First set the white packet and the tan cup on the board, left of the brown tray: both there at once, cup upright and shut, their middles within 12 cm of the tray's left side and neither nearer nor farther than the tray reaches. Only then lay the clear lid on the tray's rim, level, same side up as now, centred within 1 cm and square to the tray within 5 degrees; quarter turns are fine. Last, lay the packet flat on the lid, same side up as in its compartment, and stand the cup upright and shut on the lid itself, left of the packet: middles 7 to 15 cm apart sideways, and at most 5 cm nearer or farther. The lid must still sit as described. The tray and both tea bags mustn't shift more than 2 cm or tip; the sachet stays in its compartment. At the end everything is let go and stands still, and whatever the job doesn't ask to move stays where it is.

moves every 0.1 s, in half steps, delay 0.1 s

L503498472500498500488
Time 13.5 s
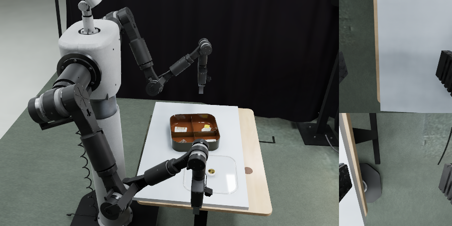C534 R525757469500600501488501401080e458737467 L545755686500600502495502400080e480734662

L504498445500498500488
L507496411500498500495
L508496389e493496471
L511494376498498500500e495496474
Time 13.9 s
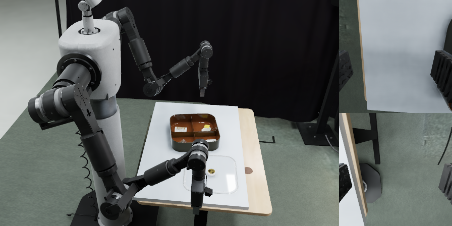C534 R525757469500600501488501401080e458737467 L547754671500600501499501400071e480732655

L510496386
L510496380500498500500
L509494376498496500500
L510494382e523490504
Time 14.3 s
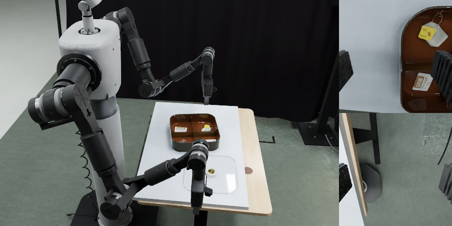C534 R525757469500600501488501401080e458737467 L549753646500600501503501400071e480729648

L512494384502498500500e529484507
L514494388502498500500
L513494390500498500500
L511494392e542466500
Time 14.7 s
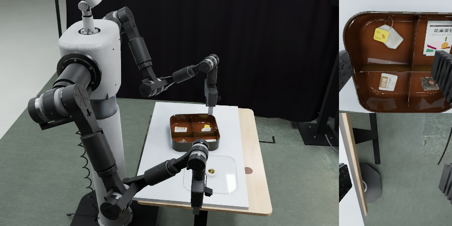C534 R525757469500600501488501401080e458737467 L552751621500600500506500400071e485725647

L511494396502498500500e551458503
L510496427
L509498449
L503500474e519486504
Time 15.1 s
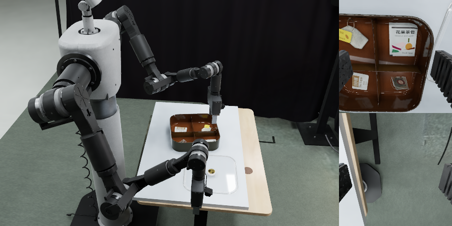C534 R525757469500600501488501401080e458737467 L554749601500600500508500400071e493718646

Le511496511
L501504506
L498506504
L498506504
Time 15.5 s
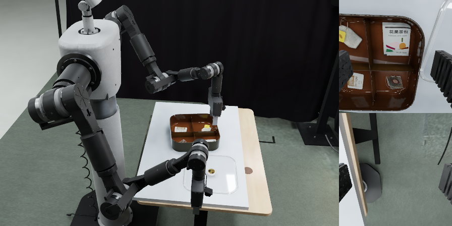C534 R525757469500600501488501401080e458737467 L554749598500600500508500400071e495716646

L498504504
L500502502
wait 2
L492524499
L483548496
L473578495
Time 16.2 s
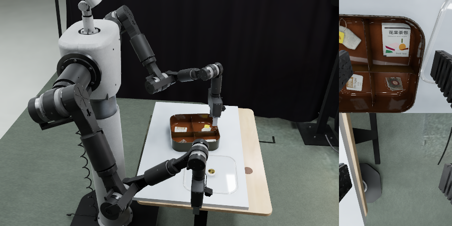C534 R525757469500600501488501401080e458737467 L554752598501600500507500400071e494718647

L471596493500502502500e487540546
L480602498e500530554
L495600513
L497576508
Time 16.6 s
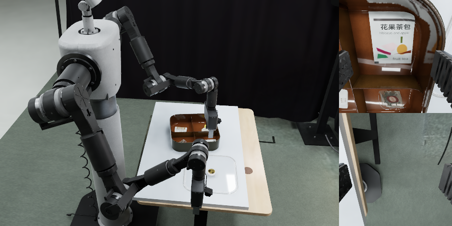C534 R525757469500600501488501401080e458737467 L550770596500600499507499400071e491724653

L496554504
L500526502e515498525
L498508502e516496522
L505500508
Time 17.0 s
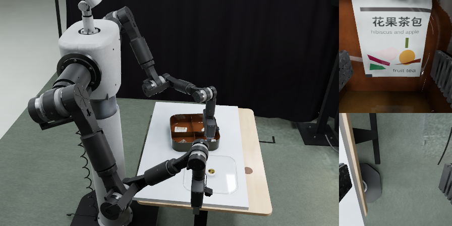C534 R525757469500600501488501401080e458737467 L549780596499600499507499400071e490726657

hold
hold
L502512500
L504524502
L500524502
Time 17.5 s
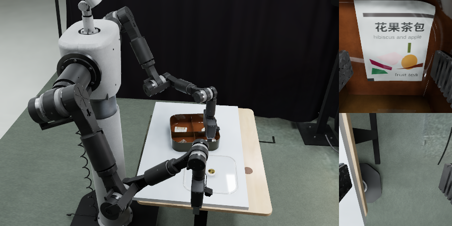C534 R525757469500600501488501401080e458737467 L550781597500600499507499400071e492726658

L500518502e519494524
L500516500e523490530
L505518510
L502510504
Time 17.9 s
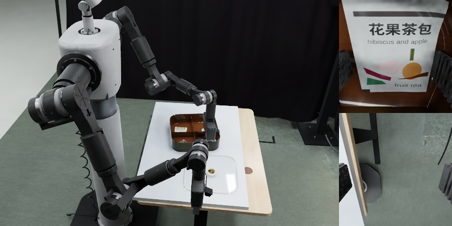C534 R525757469500600501488501401080e458737467 L550786597500600500507500400070e494725661

hold
hold
hold
L500500500500500500462
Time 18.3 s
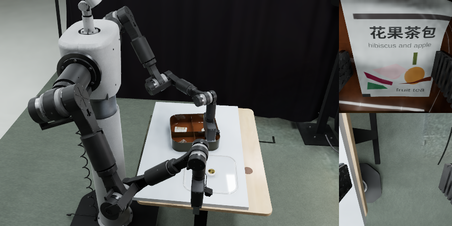C534 R525757469500600501488501401080e458737467 L550786597500600500507500400070e494725661

L500500500500500500462
L500500500500500500478
L500502500500500500491e516490516
L500502500500500500491e516490516
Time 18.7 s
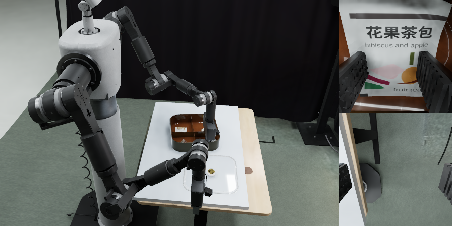C534 R525757469500600501488501401080e458737467 L550786596499600499507499400042e494725662

L505500506502502498491
L498468498
L498440498
L501412506
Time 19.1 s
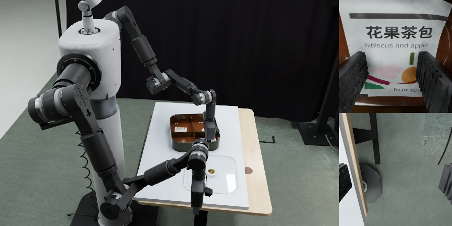C534 R525757469500600501488501401080e458737467 L549783597500600501506501400042e496724663

L501386514
L504420558
L505460602e512510591
L501490629e500520611
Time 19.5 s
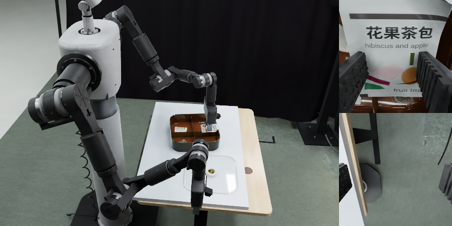C534 R525757469500600501488501401080e458737467 L550764605501600500505500400042e499722669

L500500633
L498506633
L498504631
L498504631e471516591
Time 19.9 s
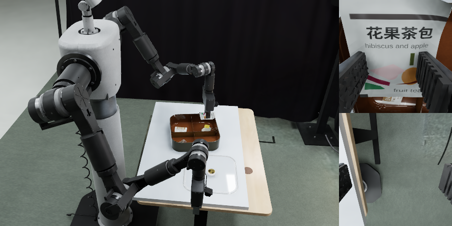C534 R525757469500600501488501401080e458737467 L550764632501600500505500400042e497726690

L498504631e467514586
L495510627
L497514627
L497558589
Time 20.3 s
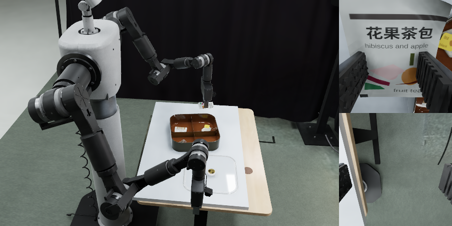C534 R525757469500600501488501401080e458737467 L550765659501600500505500400042e490730707

L497598551e451526531
L490594521e460528506
L490574501
L493552493
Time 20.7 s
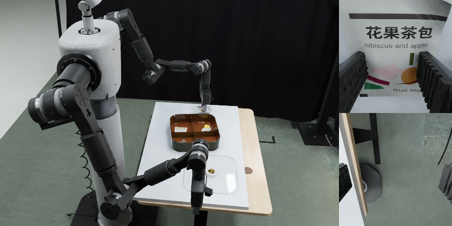C534 R525757469500600501488501401080e458737467 L550781669501600501506501400042e481734714

L495538494
L497518494
L497504494
L497500492
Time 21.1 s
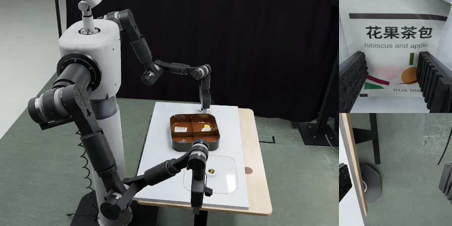C534 R525757469500600501488501401080e458737467 L550787670501600501507500400042e479735714

L497500492
L499500494
hold
hold
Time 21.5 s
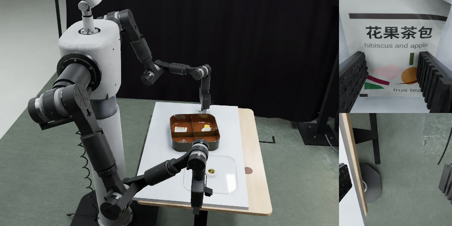C534 R525757469500600501488501401080e458737467 L550787669500600500506500400042e480735714

hold
hold
L500500500500500500529
L500498500500500500529
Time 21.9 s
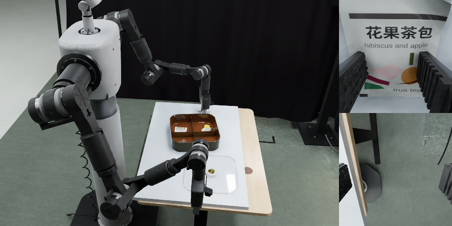C534 R525757469500600501488501401080e458737467 L550787669500600500506500400048e480735714

L500498500500500500516
hold
L500468500
L500436500
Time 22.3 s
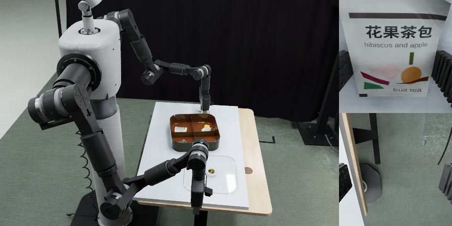C534 R525757469500600501488501401080e458737467 L550786669500600500506500400071e480734714

L505404489498502498500
L504384479498506498500
L507416431495520492500e531494449
L508456387493530487500e519506430
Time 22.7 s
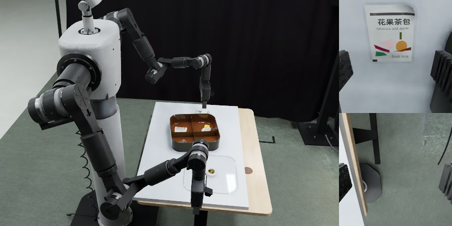C534 R525757469500600501488501401080e458737467 L550768666501600500502500400071e486731712

L498484362489536487500
L498494363491538487500
L498498365493536489500
L498498365493536489500e508502427
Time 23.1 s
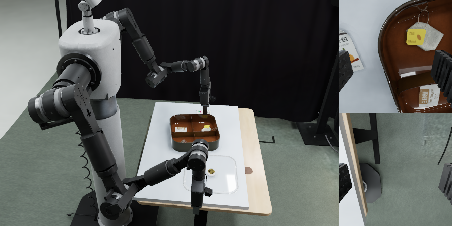C534 R525757469500600501488501401080e458737467 L550764639509599492476494403071e489732699

L498498367491538489500e506502423
L496498364491538489500
L498498365491536489500
L498498365491536489500
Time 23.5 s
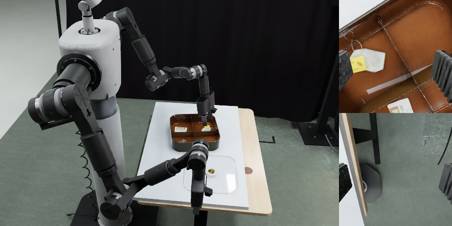C534 R525757469500600501488501401080e458737467 L550765612514597483450492414071e492731685

L498496367493536489500
L498496367493536489500
L498496365493536487500e506480421
L498498367493536487500e502478419
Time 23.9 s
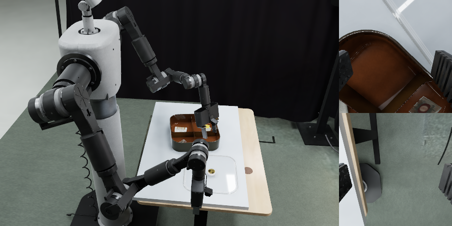C534 R525757469500600501488501401080e458737467 L550765584517595473428493431071e495727672

L494508366491536489500
L496518370493536489500
L498532382493532491500
L496542386493530491500
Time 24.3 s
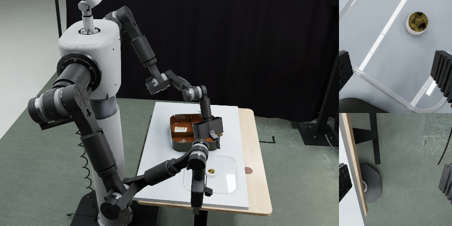C534 R525757469500600501488501401080e458737467 L550768557517591462412497453071e495722657

L495540416495522494500
L496528442498514496500
L499514472500506498500
L499502490
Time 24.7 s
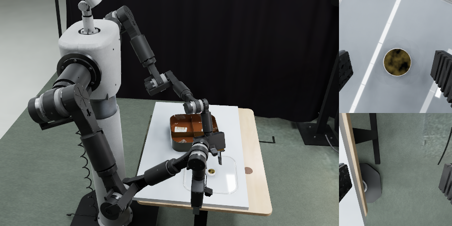C534 R525757469500600501488501401080e458737467 L550775541515589457406500466071e495717647

hold
hold
hold
hold
L498518498500500500488
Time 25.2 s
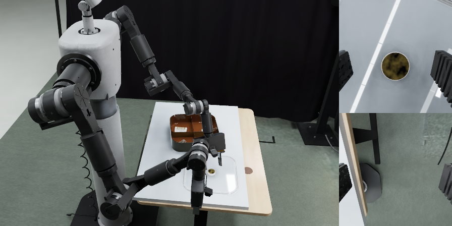C534 R525757469500600501488501401080e458737467 L550775540515589457406500467071e495717646

L496538498500500500488
L494536499500502500494
L496528500
L498522500
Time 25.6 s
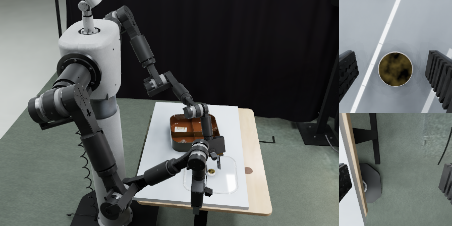C534 R525757469500600501488501401080e458737467 L550780540515589457406500467060e494717645

L498520500
L498512500
hold
hold
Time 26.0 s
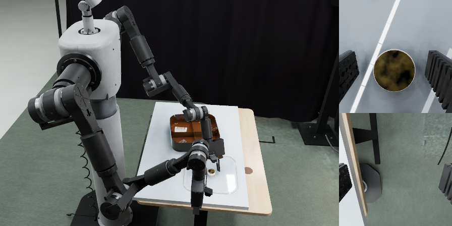C534 R525757469500600501488501401080e458737467 L549784540515589457406500467060e493718645

hold
L500500500500500500464
L500498500500500500464
L500500500500500500480
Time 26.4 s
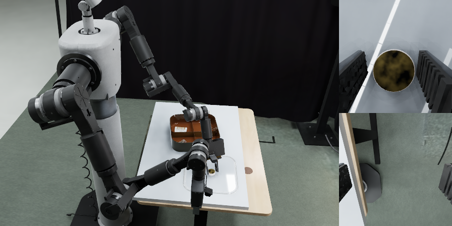C534 R525757469500600501488501401080e458737467 L549784540515589457406500467039e493718645

L502500500500500500490
L500500500500500500490
L500500500500498500490
L499470506
L499438510500502500490
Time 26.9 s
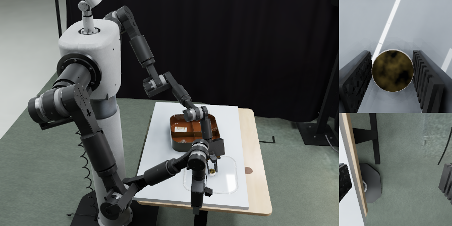C534 R525757469500600501488501401080e458737467 L549783540515589457406500467035e494718646

Re498496484 L493426549500510498490
Re498496482 L488428592500514498490
R500500496 L486448620500516500490e501544602
L485464628500518500490e493544603
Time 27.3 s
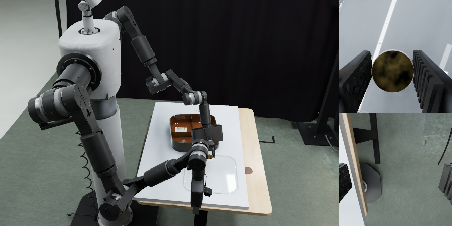C534 R525757469500600501488501401080e457737465 L546768552512589456403501475035e496721658

L481484629498516500490
L482498635500516500490
L482506639502518500490
L482504639502518500490e471528606
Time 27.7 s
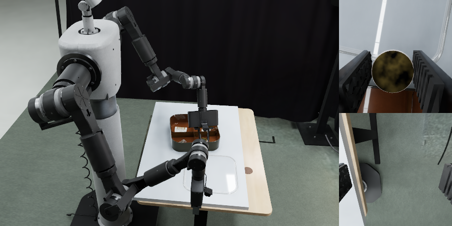C534 R525757469500600501488501401080e457737465 L541764578505589454400500490035e494728680

Re498496484 L480504639502518500490e464524602
Re498496482 L478504633498516500490
L480506637500516500490
L480506639502516500490
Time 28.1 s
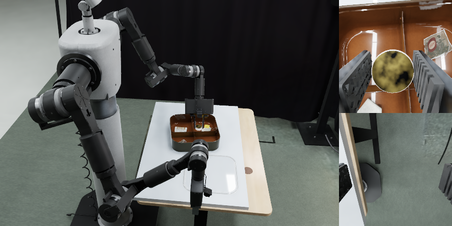C534 R524757469500600501488501401080e457736464 L536764605498589454400501505035e489731702

R495498529504512502500 L480504639502518500490
R490498557508522501500 L480504639502518500490
R489496584512528501500 L482504639502516500490e458480599
R486496594514534503500 L480504639502516500490e453478593
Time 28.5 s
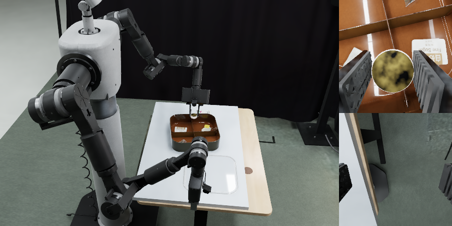C534 R524756476500600504476504403080e457737469 L531765633491589454402501520035e483728725

R486496600516536502500e494514573 L478504637502516502490
R484496600514536501500e489512571 L478506637504516502490
R484496598514534501500 L485546608504512500490
R484496600516534502500 L490584579502508500490
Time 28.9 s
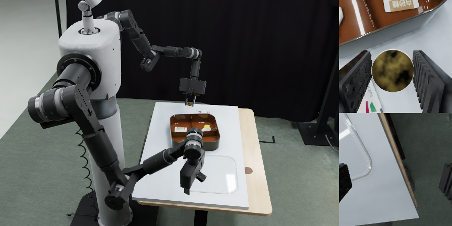C534 R521755495501599514450512414080e456740485 L527766659486589456406501533035e474723743

R484496600514534503500 L490588541
R484496600514534503500 L494578515
R486496582512526501500e477506533 L496554502e482524482
R489496564510518501500e483510476 L498538500e486520483
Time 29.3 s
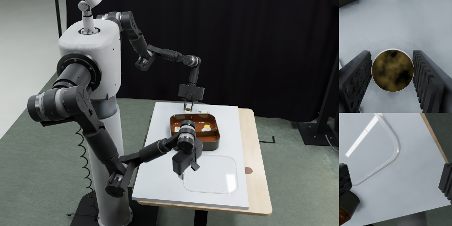C534 R518754514504597523429519432080e452741502 L526782667484589457407501536035e467724746

R493500525504506500500 L498520496
R498502504 L498506500
Re500500502
Re501500506
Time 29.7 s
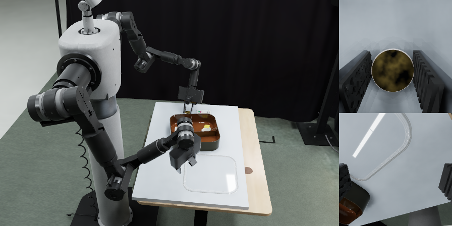C534 R517754520505597526426521436080e450742499 L525786667483589458407500536035e466727744

hold
hold
hold
hold
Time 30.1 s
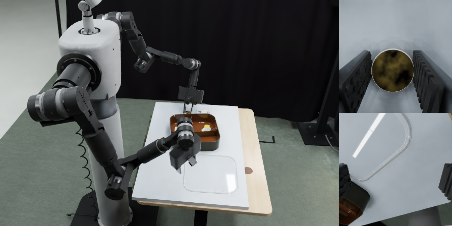C534 R517754520505597526426521436080e450742499 L525786667484589458407500536035e466727744

hold
L500500500500500500540
L500500500500500500540
L500498500500500500533
Re502500482 L500498500500500500512
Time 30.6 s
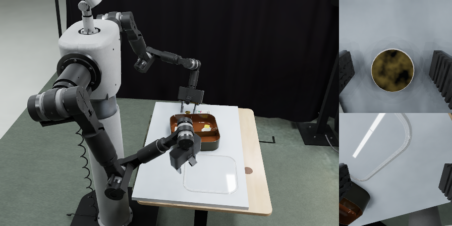C534 R517754520505597526426521436080e450742499 L525786667484589458407500536073e466727744

Re503500476 L504470496
R500502496 L503442494
L520424462500490500500
L535420432500480502500
